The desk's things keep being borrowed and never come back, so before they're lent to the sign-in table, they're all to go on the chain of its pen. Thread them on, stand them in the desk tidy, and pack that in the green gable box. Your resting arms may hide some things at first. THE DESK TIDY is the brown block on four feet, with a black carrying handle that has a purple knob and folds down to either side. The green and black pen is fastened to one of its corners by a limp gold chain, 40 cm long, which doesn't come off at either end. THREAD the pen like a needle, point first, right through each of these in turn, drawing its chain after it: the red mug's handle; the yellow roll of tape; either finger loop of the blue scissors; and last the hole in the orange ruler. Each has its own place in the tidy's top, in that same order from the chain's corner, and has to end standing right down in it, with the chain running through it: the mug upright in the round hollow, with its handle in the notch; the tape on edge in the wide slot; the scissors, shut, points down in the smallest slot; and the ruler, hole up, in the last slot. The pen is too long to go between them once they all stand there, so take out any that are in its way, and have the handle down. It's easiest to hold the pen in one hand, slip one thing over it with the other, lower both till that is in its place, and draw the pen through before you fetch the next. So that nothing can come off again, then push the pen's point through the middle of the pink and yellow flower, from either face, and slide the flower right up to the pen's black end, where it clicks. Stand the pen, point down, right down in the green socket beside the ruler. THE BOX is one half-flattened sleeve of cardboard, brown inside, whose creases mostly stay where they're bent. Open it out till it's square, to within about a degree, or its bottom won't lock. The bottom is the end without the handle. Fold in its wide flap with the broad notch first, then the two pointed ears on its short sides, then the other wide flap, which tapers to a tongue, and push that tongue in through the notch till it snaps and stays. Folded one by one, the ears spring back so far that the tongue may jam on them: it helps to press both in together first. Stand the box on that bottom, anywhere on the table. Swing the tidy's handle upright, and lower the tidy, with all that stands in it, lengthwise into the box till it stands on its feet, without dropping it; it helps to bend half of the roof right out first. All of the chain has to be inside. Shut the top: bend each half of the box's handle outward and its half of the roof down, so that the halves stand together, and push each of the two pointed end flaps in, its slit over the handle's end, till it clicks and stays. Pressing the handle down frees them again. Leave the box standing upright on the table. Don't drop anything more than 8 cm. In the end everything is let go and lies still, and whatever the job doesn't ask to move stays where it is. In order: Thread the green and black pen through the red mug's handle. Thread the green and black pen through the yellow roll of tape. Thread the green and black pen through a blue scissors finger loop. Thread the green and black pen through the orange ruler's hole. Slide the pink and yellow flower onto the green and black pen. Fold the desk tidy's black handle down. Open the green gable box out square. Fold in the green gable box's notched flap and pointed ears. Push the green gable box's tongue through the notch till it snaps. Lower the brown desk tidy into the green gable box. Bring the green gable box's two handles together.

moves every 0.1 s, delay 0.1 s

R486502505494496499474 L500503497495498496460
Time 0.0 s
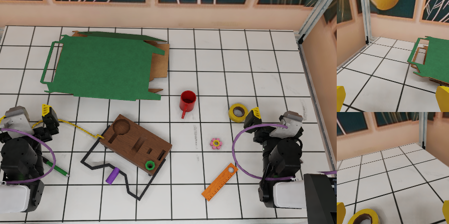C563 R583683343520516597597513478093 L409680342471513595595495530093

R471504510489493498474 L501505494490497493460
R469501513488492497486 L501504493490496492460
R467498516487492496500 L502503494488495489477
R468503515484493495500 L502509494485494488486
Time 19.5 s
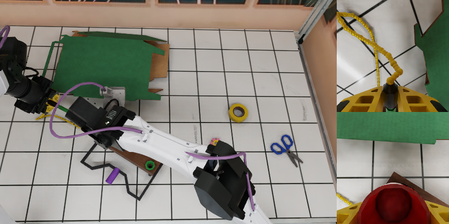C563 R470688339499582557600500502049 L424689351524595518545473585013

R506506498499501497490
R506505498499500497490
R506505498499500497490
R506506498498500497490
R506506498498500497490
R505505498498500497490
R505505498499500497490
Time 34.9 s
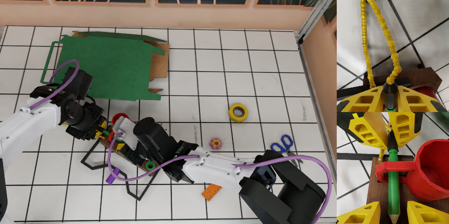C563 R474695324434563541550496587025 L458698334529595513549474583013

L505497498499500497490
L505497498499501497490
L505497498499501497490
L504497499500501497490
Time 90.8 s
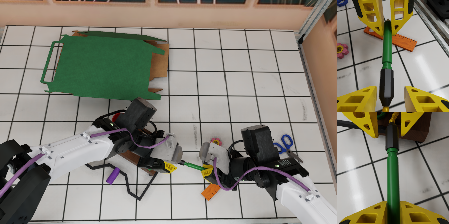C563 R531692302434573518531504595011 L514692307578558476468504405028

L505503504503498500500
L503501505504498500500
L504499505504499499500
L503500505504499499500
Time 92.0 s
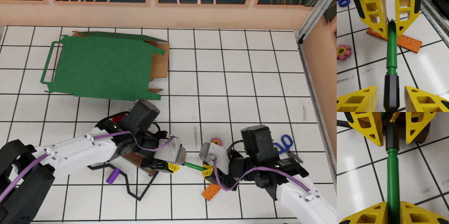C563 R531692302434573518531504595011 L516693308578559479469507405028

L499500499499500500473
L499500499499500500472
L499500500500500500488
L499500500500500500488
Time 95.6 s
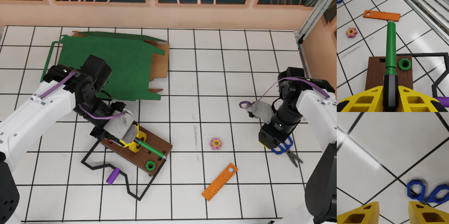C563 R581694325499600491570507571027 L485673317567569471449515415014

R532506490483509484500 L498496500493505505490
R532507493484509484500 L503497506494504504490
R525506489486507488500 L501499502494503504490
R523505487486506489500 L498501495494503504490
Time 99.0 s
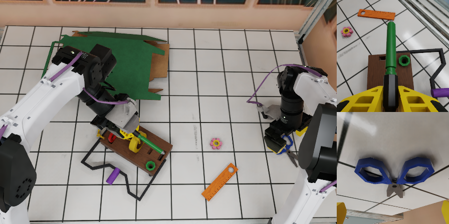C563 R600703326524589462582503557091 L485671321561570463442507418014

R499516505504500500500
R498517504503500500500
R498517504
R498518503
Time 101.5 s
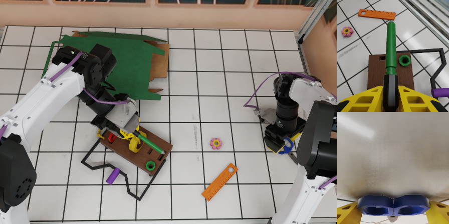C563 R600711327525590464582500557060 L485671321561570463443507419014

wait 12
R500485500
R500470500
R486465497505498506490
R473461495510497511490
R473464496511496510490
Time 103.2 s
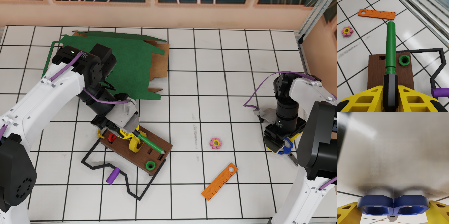C563 R598709326522591465583502556060 L485671321561570463443507419014

R468470494512495512490
R464476495513494514490
R470481496511494512490
R467478502516494514490
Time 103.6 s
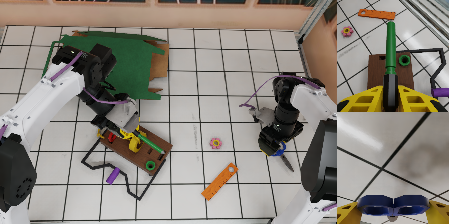C563 R588702321512596475581505558060 L485671321561570463443507419014

R465477505519494515490
R470480504516494513490
R466477506518493514490
R463477507519493515490
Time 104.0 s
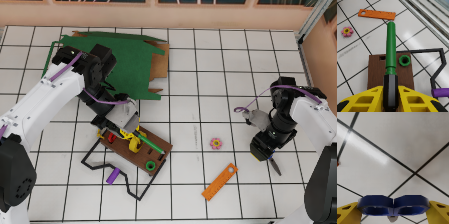C563 R578697318500599486579508561060 L485671321561570463443507419014

R468480506517494513490
R465477507519494514490
R462476507520495515490
R467479507518495513490
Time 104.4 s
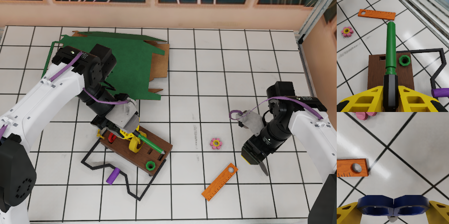C563 R569694317490599497575510566060 L485671321561570463443507419014

R464476508519496515490
R462475509520497517490
R467477509518498515490
R463473508520498516490
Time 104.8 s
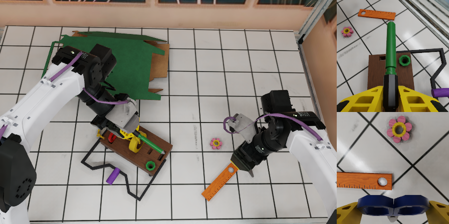C563 R559691314478597508570511571060 L485671321561570463443507419014

R460471510521498517490
R465474510519497515490
R462471511520497517490
R459469511522498518490
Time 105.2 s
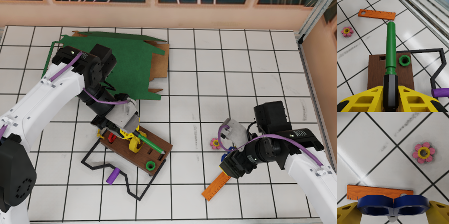C563 R548688310465592517566511574060 L485671321561570463443507419014

R464471511520498516490
R461466512521498518490
R459464514523498519490
R463467512521498517490
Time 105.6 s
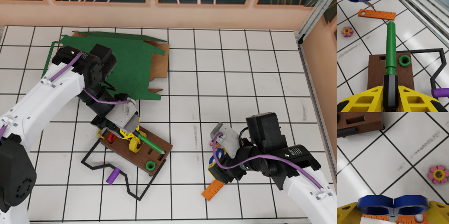C563 R538685308453584527562510578060 L485671321561570463443507419014

R461462512522498519490
R458458514524499521490
R462460513522499519490
R462457514523499520490
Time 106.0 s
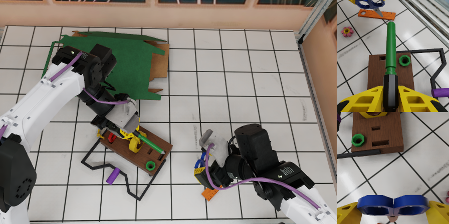C563 R527683305441574533557509582060 L485671321561570463443507419014

R464454517523501520490
R464455516524501519490
R473456517521502516490
R477458520520503516490
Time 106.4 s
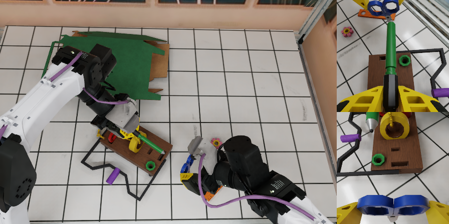C563 R518681303432563537552507585060 L485671321561570463443507419014

R478461520519504515490
R478464517519502515490
R481464517517502513490
R485467519515503512490
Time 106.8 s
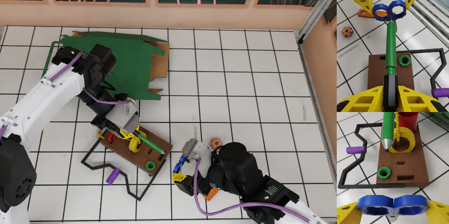C563 R513680303428556540552505586060 L485671321561570463443507419014

R487470519514503510490
R489475518513503509490
R489477517512503508490
R489476517512503509490
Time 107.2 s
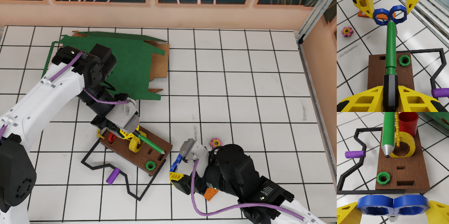C563 R511681304427554542552504585060 L485671321561570463443507419014

R490473516512502509490
R491470516512502509490
R491468516512502509490
R492469516511502508490
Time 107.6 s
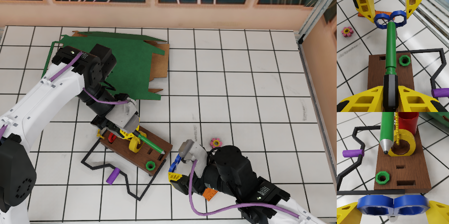C563 R511682304427553542552504585060 L485671321561570463443507419014

R492470515511502508490
R492470515511502508490
R493471514510502507490
R494474512509502506490
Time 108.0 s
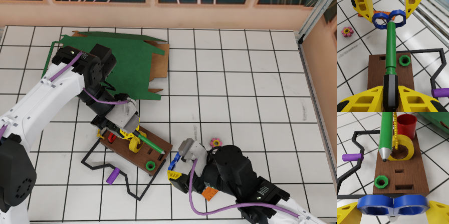C563 R510681305426551544553503585060 L485671321561570463443507419014

R495478509507501505490
R495481507506501504490
R496485505504500503490
R498491503502500502490
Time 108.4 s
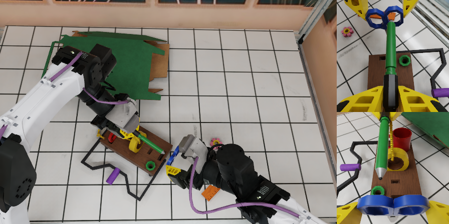C563 R509677307425546548554500584060 L485671321561570463443507419014

R499496500
hold
hold
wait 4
R501502499
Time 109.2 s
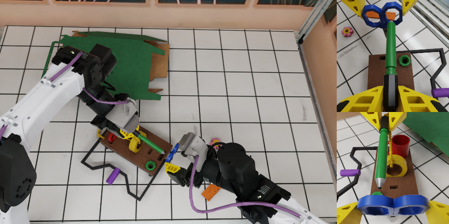C563 R508674308424543549554499584060 L485671321561570463443507419014

R501502499
R501503499
R501503499
R500501500500500498490 L500499500501500500490
R500500500501500496490 L500499499
R497499502501500496490
R494500503501499496490
R493503503500499496490
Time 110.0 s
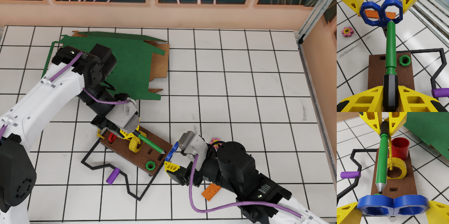C563 R508672309424543550554498584060 L485671321561570464443508419014

R493508504499499496490
R494509503499500496490
R494508504500500496490 L499499498
R493505504
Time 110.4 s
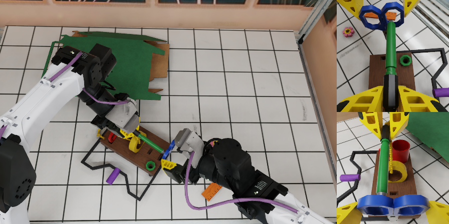C563 R506672310425544549554498584060 L485671321561570464443508419014

R494504505
R496504503
R497504502
R497503502
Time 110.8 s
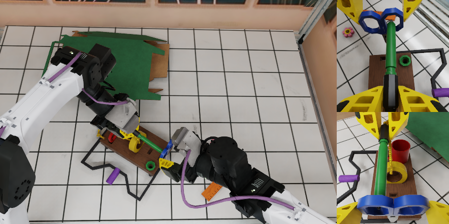C563 R505672311425545549554498584060 L485670321561570464443509419014

R497503502
R497504502
R498503501
hold
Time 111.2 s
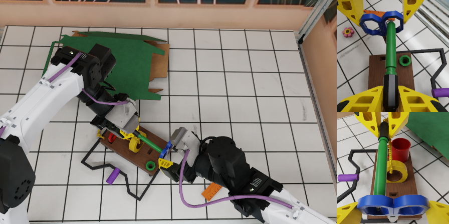C563 R505673311426546549554498584060 L485670321561570464443509419014

R499498501
R499498501
hold
hold
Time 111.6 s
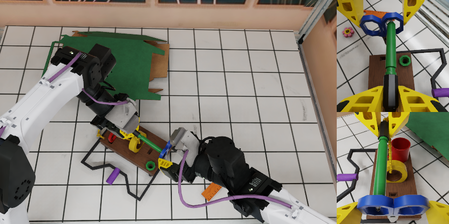C563 R504673311426546549554497584060 L485670321561570464443509419014

hold
hold
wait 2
R494500504
R489498508
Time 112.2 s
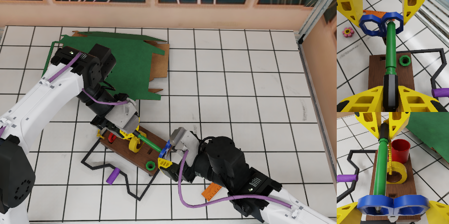C563 R504673311426546549554496584060 L485670321561570464443509419014

R484496511501500501490
R483493512 L500500500499500499490
R483493512 L500500500
R483493513502501501490
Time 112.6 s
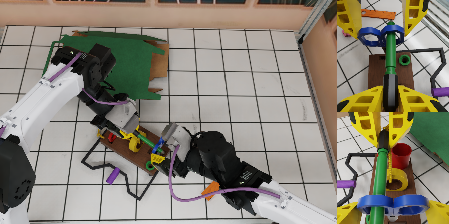C563 R499673314426546549553495585060 L485671321561571464443508419014

R486497512 L500503500
R489500510 L500505500
R494505506 L500509501
R497507504 L500510502
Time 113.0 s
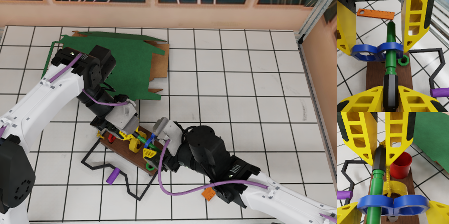C563 R495673317426545550553494585060 L485672320561570463442507418014

R499508502 L501510504
R501510501 L501510505501500497490
R502513500 L502510505501500497490
R504514498 L502508505501500497490
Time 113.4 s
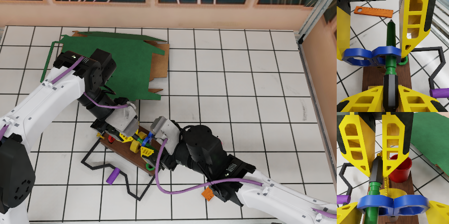C563 R493673319425543550553494584060 L485674320560570463442506418014

R505517497 L502507504
R506519496 L501507504
R506519496497501498490 L501506504
R506518496497501498490 L502504504
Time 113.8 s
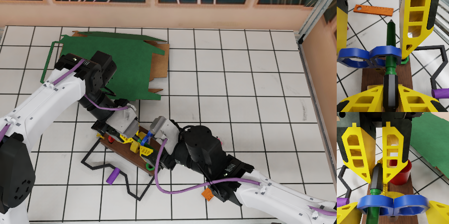C563 R493673319425541551553493584060 L485676320561570463442507418014

R506516496497501498490 L502503504
R507516496497501498490 L502502504
R507517496497501498490 L501502504
R507517496497501498490 L501502504
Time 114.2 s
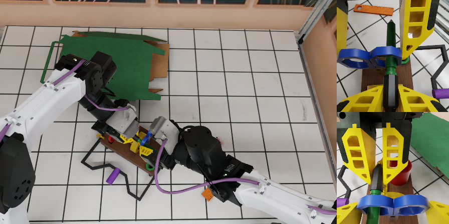C563 R493674319424541551553493584060 L485676320561570463443507418014

R506514496497501498490 L502502503
R504508498 L502503502
R502502500 L501503502
R501502500 L500503501
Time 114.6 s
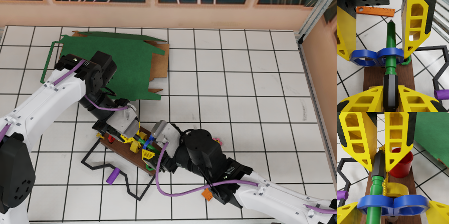C563 R494677318425543551553493584060 L485676320562570463443508419014

R501502500 L500503500
L500503500
R501502500 L500503500
L500503500
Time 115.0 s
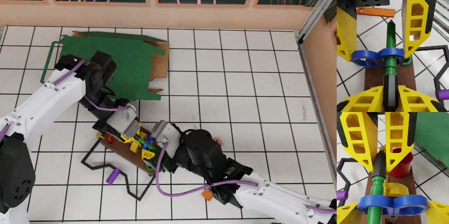C563 R494677318425543551553493584060 L485676320562569463442509419014

L499502500
L499502500
L499502500
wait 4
R500501500 L499501501
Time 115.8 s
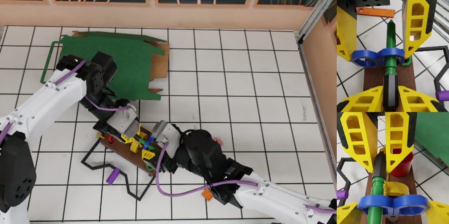C563 R494678318426543551554494584060 L486677320562569463442509419014

R500502500 L499502501
R501503500 L499503501
R501503499 L499504501501500501490
R500503499499500500490 L499504501
R500503499 L499504501
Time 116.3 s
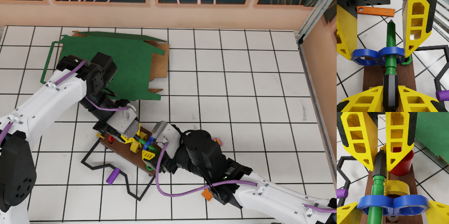C563 R494679318426544550554494584060 L485678320562569463442508419014

R500505500 L499505501
R500508500 L499508501
R500511499 L499510501
R500511499 L499511501
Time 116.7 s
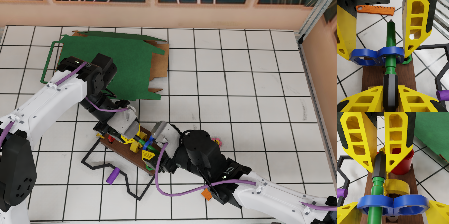C563 R494680318426544550554495584060 L485679320562569463442508419014

R500510499 L499510502
R500510499 L500509502
R500510499 L500509502
R500510499 L499510502
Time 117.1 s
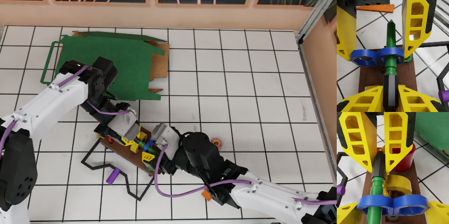C563 R494683318426545550554495584060 L485682320562569463442508419014

R500507499 L499507501
R500503499 L499505502
R501503499 L500502502
R501503499
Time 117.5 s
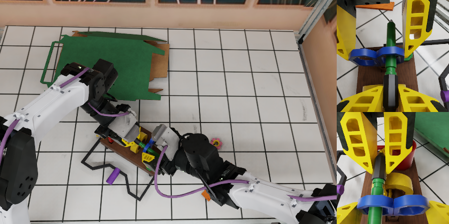C563 R494684318426544550554495584060 L485684320562569463442508419014

R500503498
R500503498
R500503499
R501503500
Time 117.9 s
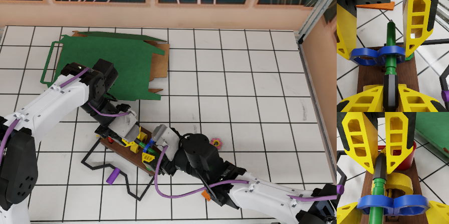C563 R494684318426544550554495584060 L485684320563569463442509419014

R501503499
R500503499
R500503499
R500503499
